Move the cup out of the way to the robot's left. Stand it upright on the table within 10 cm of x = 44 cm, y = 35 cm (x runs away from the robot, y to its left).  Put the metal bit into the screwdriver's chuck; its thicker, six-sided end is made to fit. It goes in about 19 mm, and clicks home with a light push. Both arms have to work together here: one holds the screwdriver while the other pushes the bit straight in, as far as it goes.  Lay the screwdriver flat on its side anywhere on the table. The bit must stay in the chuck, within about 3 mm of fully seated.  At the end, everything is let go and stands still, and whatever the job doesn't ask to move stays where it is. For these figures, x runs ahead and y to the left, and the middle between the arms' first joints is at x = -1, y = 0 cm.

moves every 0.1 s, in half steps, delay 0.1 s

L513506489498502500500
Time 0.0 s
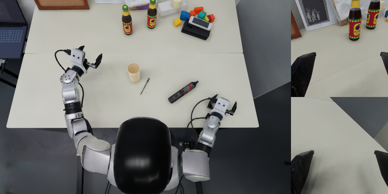C573 R596691307558524578580470449083e547675229 L440663354540517590591508459083e433662265

L526512476494506500500
L549518459490510503500
L565520450488512501500
L580524438488514501500
L588526432486516501500
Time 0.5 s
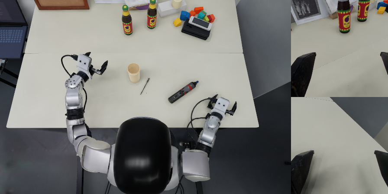C573 R596691307558524578580470449083e547675229 L448667347544523587588507454083e432664260

L591526430484518501500
L591526428484518501500
L580528434484516501500
L572526439486514503500
L557522452488510501500
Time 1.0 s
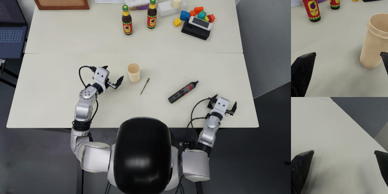C573 R596691307558524578580470449083e547675229 L467674331553534577582503442083e434669253

L549520459490510501500
L536518468492508501500
L530516472492506501500
L519510483494502498500
L511506489
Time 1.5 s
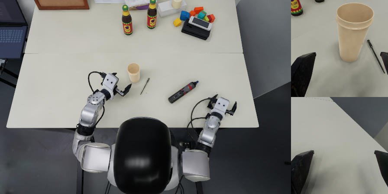C573 R596691307558524578580470449083e547675229 L474676325557538573579501438083e435670250

L504506494
L504506496
L502506496
L502506496
L502504496
hold
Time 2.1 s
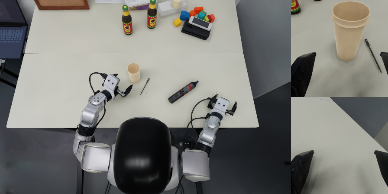C573 R596691307558524578580470449083e547675229 L475677325557539573579500438083e436670251

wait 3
L515508517
L530516534
L535524542
L529526538
L522520531
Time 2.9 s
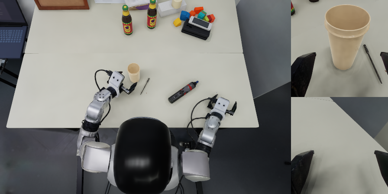C573 R596691307558524578580470449083e547675229 L481679329558538572578498438083e439671255

L513512521
L509510517
L511508517
L511506519
L509504517
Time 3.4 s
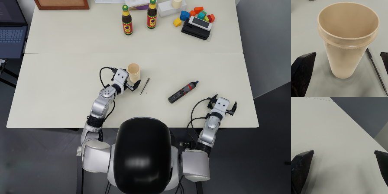C573 R596691307558524578580470449083e547675229 L484682333558539572578498438083e442672258

L509504515
L509504515
L511504515
L507500512
L503498508502500502460
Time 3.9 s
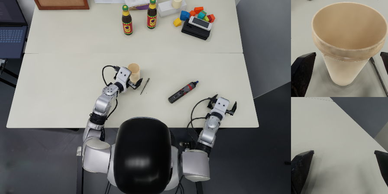C573 R596691307558524578580470449083e547675229 L486684336558539572578498438083e444672260

L500496506502500502460
L500496506502500502468
L500496506502500502486
L500496504502500502486
L500496504502500502487
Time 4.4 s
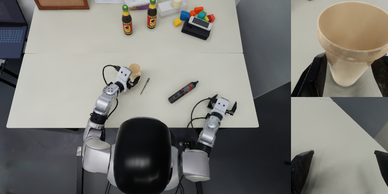C573 R596691307558524578580470449083e547675229 L486684336557539572579498438051e444671261

hold
hold
hold
hold
L500484500
L500470500
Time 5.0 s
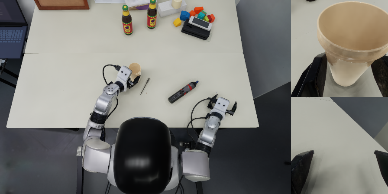C573 R596691307558524578580470449083e547675229 L487683336557539572579499438051e444671261

L478448503500496500490
L457436509502492498490
L411456518500484498490
L379480524500478498490
L358494532500472496490
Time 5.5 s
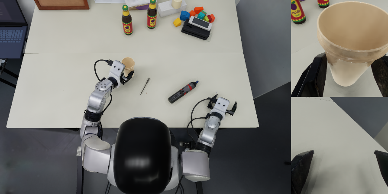C573 R596691307558524578580470449083e547675229 L473674340550540577584502445051e440668264

L354498534500472496490
L352498534500472496490
L350500532502470498490
L350502532502470498490
L346498534502470498490
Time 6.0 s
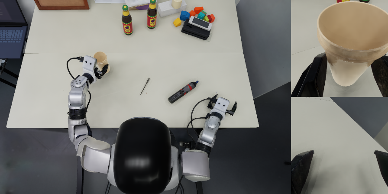C573 R596691307558524578580470449083e547675229 L445675346535540585592500462051e433663263

L354506532502472498490
L368520527502474498490
L413534514500482500490
L452540503500490502490
L482534497
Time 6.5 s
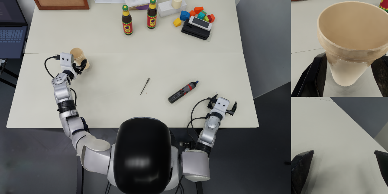C573 R596691307558524578580470449083e547675229 L420679352520539590598499479051e430658267

L494528500
L496518500
L496514498
L498506498
L498506498
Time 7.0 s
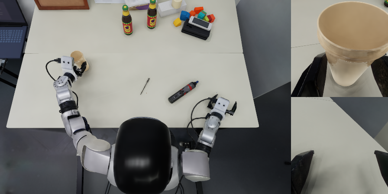C573 R596691307558524578580470449083e547675229 L419683352519538591598500480051e432658268

L498506498
L498506498
L500506496
L500506496
L500506496
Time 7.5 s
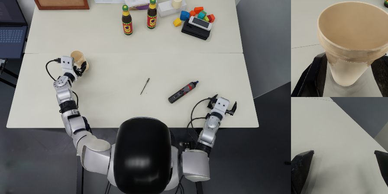C573 R596691307558524578580470449083e547675229 L419683353519538591598500479051e432658268

L500506498
L500504498
L498506498
L498504498
L498504498
L498504498
L498504498
L500504498
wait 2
L500502498500500500533
L500502498500500500533
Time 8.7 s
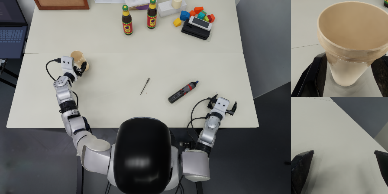C573 R596691307558524578580470449083e547675229 L419684352519539590598500480055e432658268

L500494502502500500523
L503480510506502502500
L503482510506502502500
L500486506
L498492502
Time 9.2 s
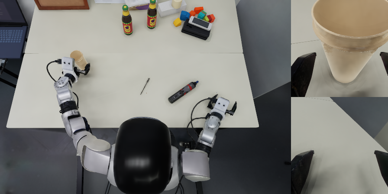C573 R596691307558524578580470449083e547674229 L419685352519539590598499479082e431659267

R490496503494490496481 L495490490
R480492505485480493481 L493486478
R463486511473462488490 L491478460
R451480513465450484500 L491468453
R445482514461446481500 L496456436504500496460
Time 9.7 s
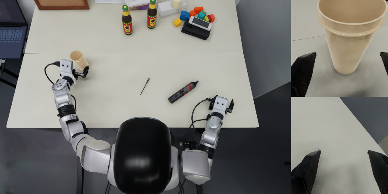C573 R592689308547530583585461466064e551672227 L417684347519541589598501479082e430660262

R443486512459446481500 L501448424504500496460
R445492510456448477500 L544460435506504496469
R448494505456450473500 L583472454508508497488
R452498503456454471500 L608488469510510497500
R452498503458454471500 L612498470508510499500
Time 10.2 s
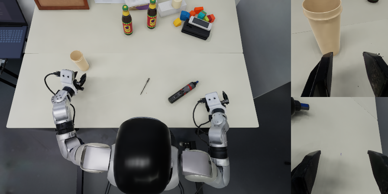C573 R579686311517551584580443518064e566663227 L426678333523539589597500475037e428664248

R454500503458454469500 L616508472502510500500
R456502501458456469500 L618512472498512500500
R456504501460456467500 L618520470492512503500
R458504499460456467500 L618526468486512505500
R458506499460454467500 L618530468479510509500
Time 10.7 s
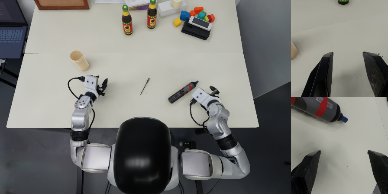C573 R566685313501575567545440566064e577649239 L454680327531539587594500467037e437671245

R458508497460454467500 L620532466475512510500
R460510495460454467500 L618538464469512512500
R462512495460452465500 L618544462463512515500
R464512494462452465500 L606544463463512515500
R466510496462452465500 L592544462465512516500
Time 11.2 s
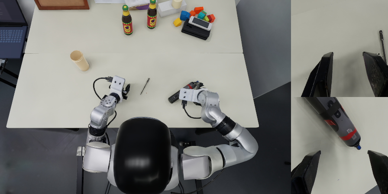C573 R554685313498589545504455589064e578640253 L477684323533554577592501461037e447675254

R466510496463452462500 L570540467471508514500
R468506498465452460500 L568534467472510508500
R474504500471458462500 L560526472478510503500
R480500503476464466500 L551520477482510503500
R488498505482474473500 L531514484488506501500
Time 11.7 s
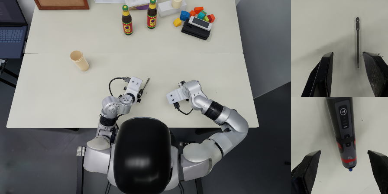C573 R543686312509597521458484589064e571638267 L490689319530569566590503457037e456674263

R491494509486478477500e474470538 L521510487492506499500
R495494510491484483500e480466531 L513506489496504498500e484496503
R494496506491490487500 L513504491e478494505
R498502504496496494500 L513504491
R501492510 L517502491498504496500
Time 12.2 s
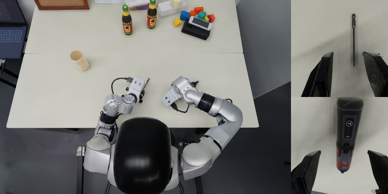C573 R540687311521597513442502581064e566634274 L492690318530571564590502456037e455673264

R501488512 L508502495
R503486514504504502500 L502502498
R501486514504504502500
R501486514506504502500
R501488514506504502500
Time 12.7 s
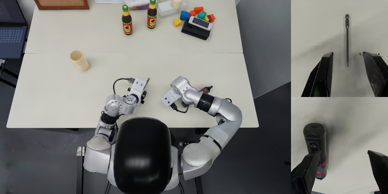C573 R540687311521597512441503581064e566634275 L494690317531571563589501454037e455673264

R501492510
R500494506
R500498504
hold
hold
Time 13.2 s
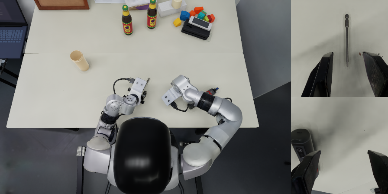C573 R540686312521597514442501582064e567633274 L494690317531571563589501454037e454673265

hold
R527500490500502500500 L507510510498500500493
R557500482500504500500 L513518519498500500493
R555500478 L512518523
R549502477498500502500 L512516523e481488517
R557504476498502502500e527470458 L514516525e483486517
R553504476e524470462 L513514521
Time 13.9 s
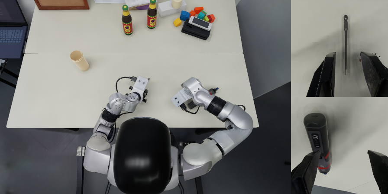C573 R554685310523596514447500585064e573630267 L495695321530572562589502455031e453671267

R552520474494502502494 L515514519
R552532474494502502494 L507512522
R547528479 L505508520
R527534488 L503506516
R514540495 L503502514
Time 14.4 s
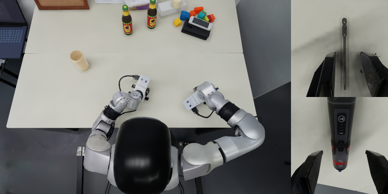C573 R564688306522597513448500585058e576627261 L498698323531573561589500454031e452670269

R512544497 L503500514
R512538499 L501500514
R510528495 L501498512
R508524495 L501498512
R506524494 L501498512
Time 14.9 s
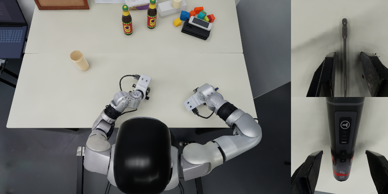C573 R565694307521597513448500585058e576629262 L499700325531573561589500454031e453670269

R506526494 L501498512
R508524493 L501500512
R508524495 L501502512
R506520494 L499502508
R503514492496500500460 L498502504502498502470
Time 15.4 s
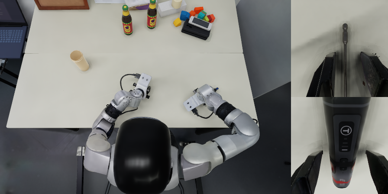C573 R566698308521597513448500585058e575631262 L500700326532572562589500455031e453669270

R503510492496500500460 L498502502502500502470
R501510492496500500460 L496502502500500502484
R501508492496500500465
R501508492496500500465
R501508492498500500465
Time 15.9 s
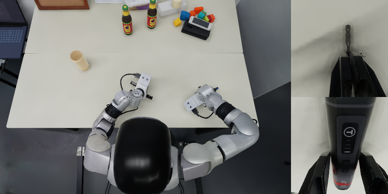C573 R567698308521597513448500585036e575631262 L499700327532571563589500455002e453669270

R501508492
R501508492
R501508492
R504508494
R504508494
R501508492
R501508492
R501508492
R501508492
R501508492
R501508492
R503508492
R504508494
R502490494 L500484500
R499472492 L500466500
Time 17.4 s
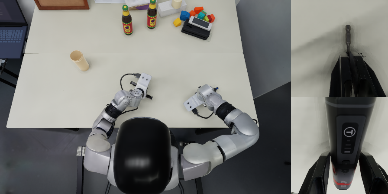C573 R567698308521597513448500585036e575631262 L499700327532572562589501454002e453669271

R485452493498484496490 L496444502510504501499
R470438502504470494490 L496422506522510499499
R450450507507452491490 L493424511538522501499
R444468506507444487490 L487440513546528505499
R442480506507440487490 L489452511553532506499
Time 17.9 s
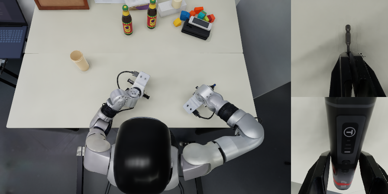C573 R561691306522596517433502574036e576627261 L495691327532567567585510449002e449667271

R442484504507440487490 L494456506552536504499
R442488504507440485490 L494456506552538504499
R440488504509440485490 L494456506553540506499
R440488504509440485490 L496456504551540507499
R442488504507440487490 L494456504551540509499
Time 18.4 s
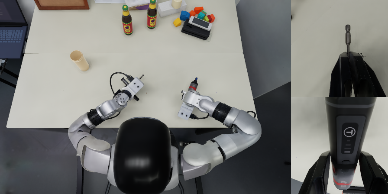C573 R548689306519593530407507537036e574627264 L489687328545547576568537437002e433661266

R442490502507438487490 L492460505551542511499
R442490502507438487490 L486464505551540513499
R440490502509438487490 L486466501551540513499
R440490502509440487490e482512525 L486466499549540515499
R442490502509440485490e480512525 L484468499549540517499
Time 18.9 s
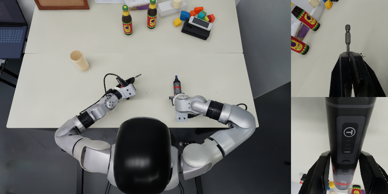C573 R535688306510591540401514493036e571628269 L484683329562528573545565438002e425655261

R440486504509440487490 L482472497547540517499
R440484508511440487490 L480472497545540519499
R440486506509440487490 L478474495545540519499
R442488504509440487490 L476476496546540521499
R446490504509442485490 L474478496544540521499
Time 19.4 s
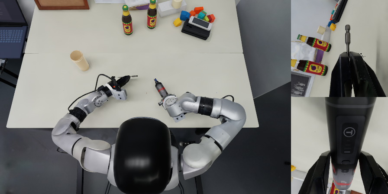C573 R520686305495589546419524446036e565629276 L479680330579516559513590457002e425652264

R450492503507448487490 L472480494538542522499
R456492505507454489490 L465484490532544524499
R468492506507464491490 L469490488524540522499
R472492508508470493490 L475496484515536521499
R476492508506478496490 L493502478513528517499
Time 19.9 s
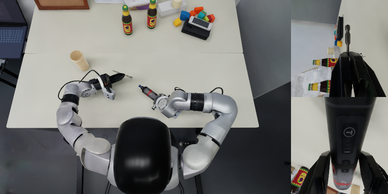C573 R511686304486588545442529424036e560628281 L474676330590518539489597480002e429648273

R480492507506482496490 L505504478513522513499
R488492507506490498490 L517500479513516507499
R494492506506494500490 L521492485512512503499
R496490506 L513488491508508499499
R496492506 L508482499506504498499
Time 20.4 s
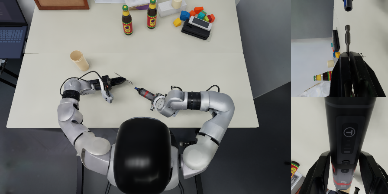C573 R508686305484588545450532419036e557627282 L476679325593524527477597491002e430646276

R499492508 L500482504
R499492508 L500482504
R498492506 L500482504
R498494504 L500482504
R496496502 L500486502
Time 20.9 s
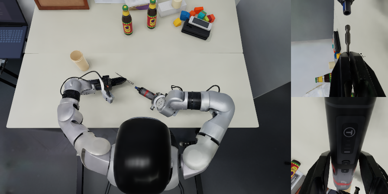C573 R509685305484588546450533420036e557627282 L476679325593524526477597492002e430646276

R498496502 L500490502
R498496502 L502492502
L502496502
hold
hold
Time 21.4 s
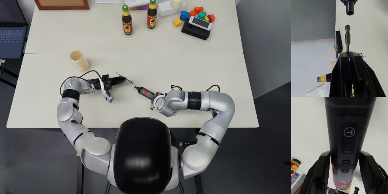C573 R508685305483587546450533420036e557627282 L476677325594523526478597492002e430646276

hold
hold
L500502494500496498499
L499504488
L503502484500494496499
L503500486500494496499
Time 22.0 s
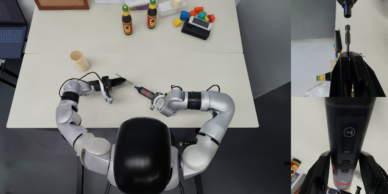C573 R508685306483587546450533420036e557627282 L476678324593522528479597491002e429647274

L503500486500494496499
L503496492
L502496496
hold
hold
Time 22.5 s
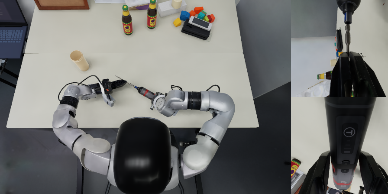C573 R508685306483587546450533420036e557627282 L477678322593520531482598491002e426647270

hold
L500502498
L502502498
L506502496
L508502495
L512502495
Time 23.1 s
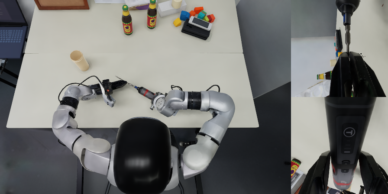C573 R508685306483587546450533420036e557627282 L477678321593521531481598490002e426648269

L512502495
L508500495
L504500498
hold
hold
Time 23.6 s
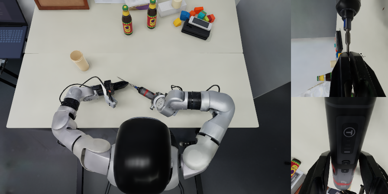C573 R508685306483587546450533420036e557627282 L479678320593521531481598491002e425648268

hold
L510502493
L521504487
L527504484
L525504486
L521502489
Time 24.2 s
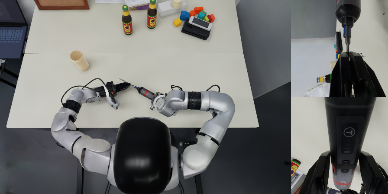C573 R508685305484587546451533420036e557627282 L481679319593520532482598491002e425649267

L515502489
R494500498 L513502489
R494500498 L511502489
R494500498 L511502489
R494500498 L505500492
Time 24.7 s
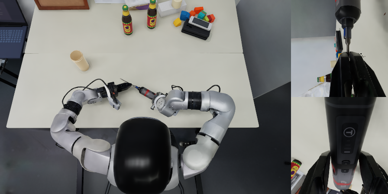C573 R509685306484587546451534420036e558627282 L482679319592521534481598491002e424649266

R496500500 L502500494
L500500496
L496500498
L494500500
hold
R504500500
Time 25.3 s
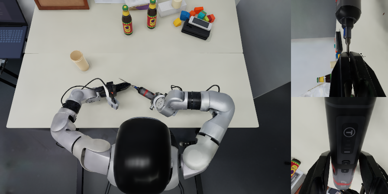C573 R508685305483587546450532420036e557627282 L481679319593521532481598491002e424649267

R506500502
R506500500
R504500500
hold
hold
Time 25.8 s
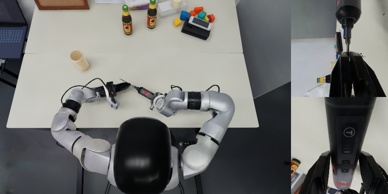C573 R508685305483587546450533420036e557627282 L481679319593520531482598491002e425649267

L498500500500500502531
L498500500500500502531
L498500502500498502521
hold
hold
hold
